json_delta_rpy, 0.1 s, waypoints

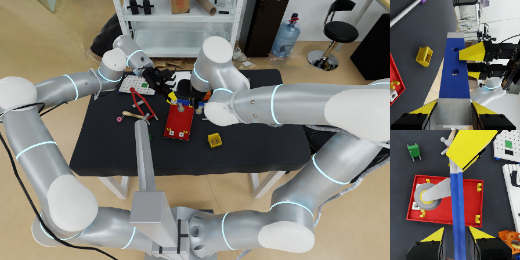R 527 -35 209, 22 23 -95, 97 -2 22, 24. L 534 54 215, -66 -67 -34, -24 -24 94, 36. Camera -115 -42 965, 55 -1 -84, 1 -100 2

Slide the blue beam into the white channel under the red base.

{"right": {"position": {"x": -11.6, "y": -10.9, "z": 52.2}, "rotation": {"roll": 0.4, "pitch": -0.8, "yaw": -0.1}, "grip": 0.29}, "left": {"position": {"x": 0.1, "y": 0.4, "z": -0.4}, "rotation": {"roll": 0.3, "pitch": 0.2, "yaw": 0.0}, "grip": 0.00}}
